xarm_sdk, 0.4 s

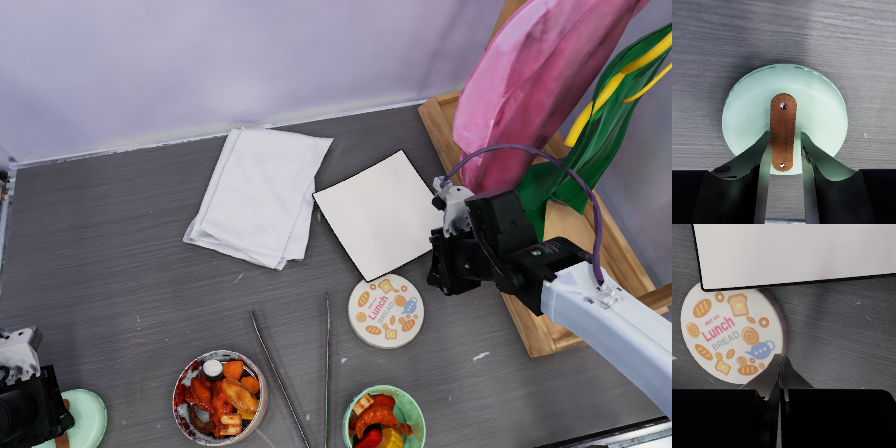R 337 -212 76, 44 31 -84, 18 -95 -26, 0. L 252 414 39, 29 1 -96, 6 -100 1, 20. Camera 147 2 769, 42 -10 -90, -22 -98 0
right.set_servo_cartesian([336.8, -211.6, 76.2, -163.1, -28.2, 2.7])
right.set_gripper_position(0)
left.set_servo_cartesian([252.3, 413.9, 39.0, 179.4, -16.7, 3.5])
left.set_gripper_position(196)

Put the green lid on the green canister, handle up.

right.set_servo_cartesian([336.8, -211.6, 76.3, -163.1, -28.2, 2.7])
left.set_servo_cartesian([232.2, 387.1, 142.8, 179.1, -15.4, 0.8])
left.set_gripper_position(0)
